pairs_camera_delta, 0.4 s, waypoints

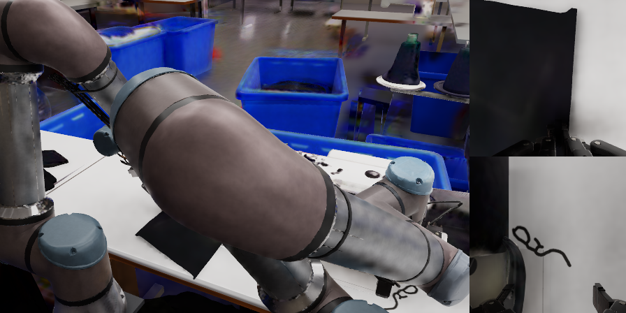R 327 267 859, 9 77 63, -41 61 -68, 88. L -204 148 1201, 27 91 33, -88 9 46, 9. Camera 713, 0 -88 -47

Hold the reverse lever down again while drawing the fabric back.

R: position x=+0 y=+0 z=+0 grip=-1 | L: position x=+55 y=-54 z=+105 rotation rx=+0.0 ry=+0.0 rz=-0.1 grip=-9
